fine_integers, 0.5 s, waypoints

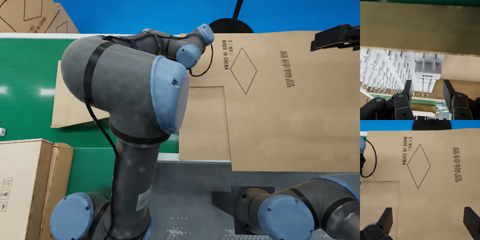R 374 -337 435, 48 0 -88, 2 -100 1, 87. L 600 134 21, -4 74 -67, -99 -14 -10, 42. Camera 80 -3 768, 33 1 -94, 1 -100 0
37401,-33734,43502,30409,280,7790,8746,59954,13377,2133,-18670,15491,7311,4153

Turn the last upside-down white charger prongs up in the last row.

37402,-33739,43505,30407,279,7791,8750,59764,13633,792,-18656,15501,7315,4147
